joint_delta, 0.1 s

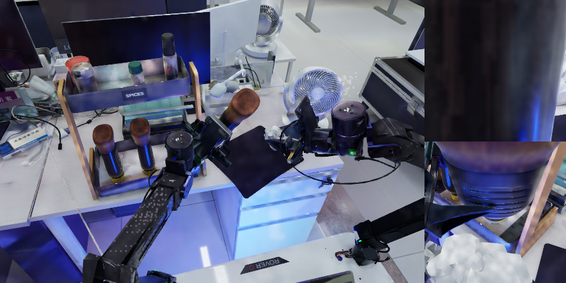R joints 64 59 77 -38 19 6, 193 -41 381, 68 65 -33, 70 -72 1, 44. L joints -31 62 49 14 18 29, 303 66 332, 66 -75 0, -66 -58 -47, 56. Camera -286 236 867, 71 -17 -69, -24 -97 0

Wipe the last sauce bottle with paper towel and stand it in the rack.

R540443452476547518456 L494499495499463707460
